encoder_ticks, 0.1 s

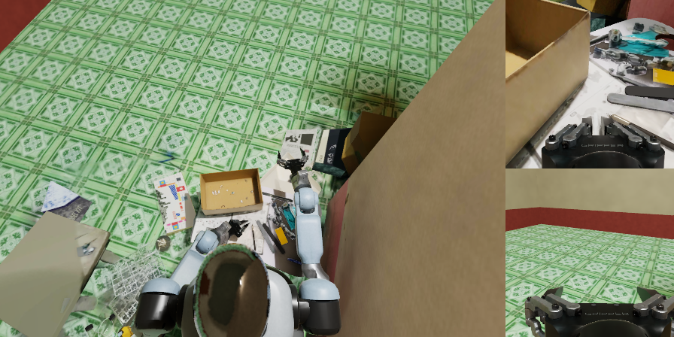R joints -52 81 29 98 6 -28 -7, 665 -209 260, 95 15 -26, 16 -99 2, 104. L joints 70 -72 -6 -99 8 27 28, 368 -10 12, 45 -59 -67, -79 -61 0, 15. Camera 25 -34 1378, 43 0 -90, 0 -100 0
1461,2970,2380,3160,2114,1730,1967,104,2849,1233,1984,918,2141,2356,2370,15

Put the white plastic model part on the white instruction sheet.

1461,2970,2380,3160,2114,1730,1967,104,2849,1233,1984,918,2141,2356,2370,18
